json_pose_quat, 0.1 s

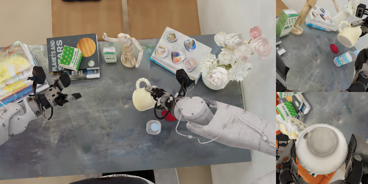R 381 -144 202, 42 48 -77, -56 -53 -63, 89. L 441 147 231, 45 -88 -14, -65 -43 62, 120. Camera 252 -68 1183, 15 -2 -99, -8 -100 1
{"right": {"position": [0.381, -0.144, 0.202], "rotation": [0.321, -0.868, 0.364, -0.107], "gripper": 0.089}, "left": {"position": [0.441, 0.147, 0.231], "rotation": [0.509, 0.740, -0.156, 0.412], "gripper": 0.120}}

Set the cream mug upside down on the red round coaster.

{"right": {"position": [0.387, -0.131, 0.210], "rotation": [0.370, -0.852, 0.357, -0.096], "gripper": 0.048}, "left": {"position": [0.417, 0.127, 0.230], "rotation": [0.544, 0.709, -0.155, 0.422]}}
